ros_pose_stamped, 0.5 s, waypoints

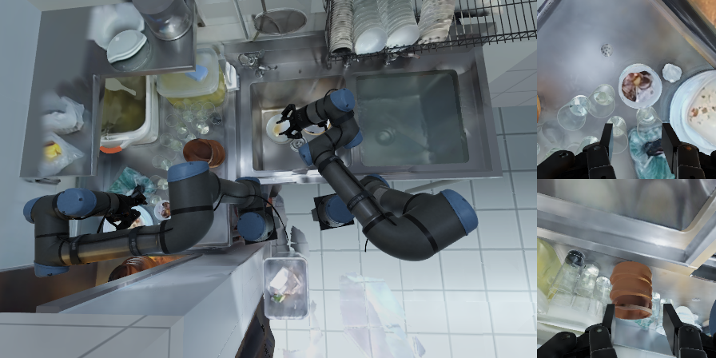R 368 -16 639, 11 70 -70, -98 -3 -18, 42. L 153 572 721, 1 2 -100, -57 82 1, 43. Camera -7 1 1660, 17 7 -98, -19 -98 -10
right_pose: {position: {x: 0.3685, y: -0.0157, z: 0.6393}, orientation: {x: -0.686, y: 0.617, z: 0.211, w: 0.323}}
right_gripper: {position: 0.0422}
left_pose: {position: {x: 0.1534, y: 0.5723, z: 0.7211}, orientation: {x: -0.297, y: 0.955, z: 0.009, w: 0.006}}
left_gripper: {position: 0.0432}

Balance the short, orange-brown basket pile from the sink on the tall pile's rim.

right_pose: {position: {x: 0.3672, y: -0.0200, z: 0.6394}, orientation: {x: -0.681, y: 0.621, z: 0.210, w: 0.326}}
right_gripper: {position: 0.0425}
left_pose: {position: {x: 0.1859, y: 0.5341, z: 0.6498}, orientation: {x: -0.076, y: 0.990, z: -0.100, w: 0.070}}
left_gripper: {position: 0.0427}
